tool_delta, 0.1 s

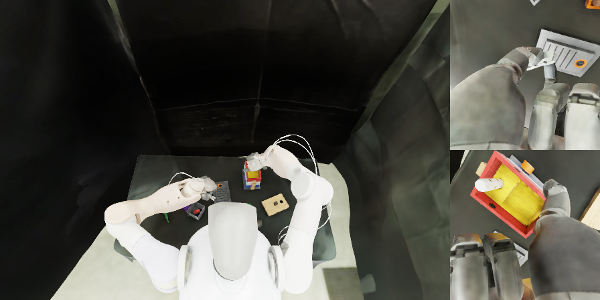R 166 1179 676, 13 85 50, 99 -13 -3, 93, tips -62 -44 199, -61 -157 198, -22 -78 97, -3 -80 91, 16 -85 80. L -93 1221 511, -7 99 -7, 44 10 89, 9, tips -39 87 191, -39 105 192, -25 78 97, -3 80 93, 15 86 83. Camera 1352, -1 83 56, 100 1 0

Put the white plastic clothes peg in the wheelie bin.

R500500500500500500502t500500500i500501500 L523465467499520501491r500500500
